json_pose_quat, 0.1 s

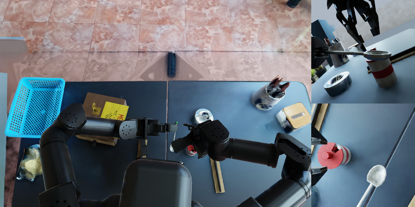R 334 -169 136, 0 1 -100, 87 50 0, 35. L 408 -76 147, 15 -96 -22, 39 26 -88, 5. Camera 40 -1 1257, 40 2 -92, 8 -100 1
{"right": {"position": [0.334, -0.169, 0.136], "rotation": [0.006, -0.501, -0.865, -0.005], "gripper": 0.035}, "left": {"position": [0.408, -0.076, 0.147], "rotation": [0.182, 0.114, 0.772, -0.598], "gripper": 0.005}}

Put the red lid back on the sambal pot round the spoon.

{"right": {"position": [0.335, -0.169, 0.136], "gripper": 0.036}, "left": {"position": [0.402, -0.074, 0.155], "rotation": [0.225, 0.182, 0.747, -0.598], "gripper": 0.000}}
